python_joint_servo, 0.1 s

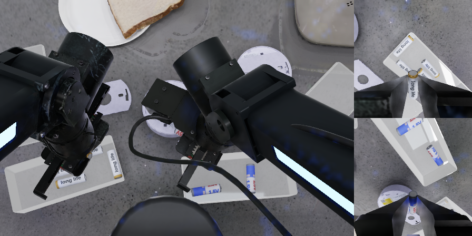R joints 31 111 69 -35 -5 -28, 322 -38 93, 11 19 -98, -86 51 1, 13. L joints -22 110 68 -49 -2 -83, 305 134 95, -3 4 -100, -88 48 5, 13. Camera 158 -4 719, 30 0 -95, -2 -100 0
right.servo_j([0.543, 1.931, 1.203, -0.610, -0.092, -0.480])
right.gripper.move(0.013)
left.servo_j([-0.385, 1.914, 1.195, -0.863, -0.041, -1.455])
left.gripper.move(0.013)

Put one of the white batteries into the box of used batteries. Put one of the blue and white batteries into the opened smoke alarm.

right.servo_j([0.573, 2.091, 1.478, -0.809, -0.061, 0.044])
right.gripper.move(0.000)
left.servo_j([-0.302, 1.799, 1.026, -0.807, -0.074, -1.835])
left.gripper.move(0.000)
